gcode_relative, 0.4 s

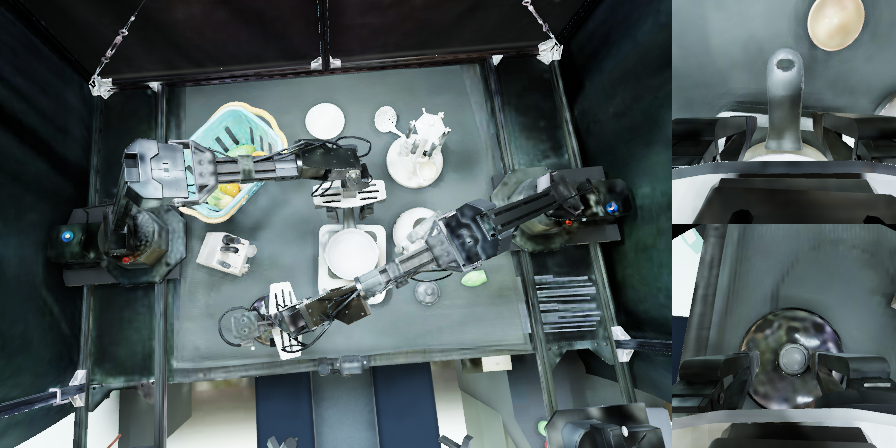R -212 171 30, -4 49 -87, 100 9 0, 45. L 9 -22 59, -18 0 -98, 1 -100 0, 46. Camera -213 21 964, 23 -1 -97, -8 -100 -1

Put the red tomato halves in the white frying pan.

T1 G91 G1 X-0.5 Y-0.9 Z3.0 A0.0 B0.0 C0.0 S46.5
T2 G91 G1 X2.0 Y-0.6 Z16.1 A0.0 B0.0 C0.0 S45.5
